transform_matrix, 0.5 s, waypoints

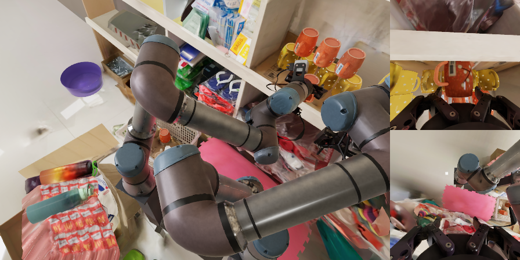R 253 -344 1077, 0 0 -100, -1 100 0, 88. L 577 -202 1060, 91 -20 -37, 22 97 3, 88. Camera -248 -144 1723, 49 28 -82, 49 -87 0
right matrix: -1.000 -0.011 -0.003 0.253 -0.011 1.000 0.005 -0.344 0.003 0.005 -1.000 1.077; gripper: 0.088
left matrix: -0.353 0.224 0.909 0.577 0.113 0.974 -0.196 -0.202 -0.929 0.034 -0.369 1.060; gripper: 0.088

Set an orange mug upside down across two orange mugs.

right matrix: -1.000 -0.011 -0.003 0.254 -0.011 1.000 0.005 -0.344 0.003 0.005 -1.000 1.077
left matrix: -0.336 0.170 0.926 0.577 0.063 0.985 -0.158 -0.202 -0.940 0.006 -0.342 1.056
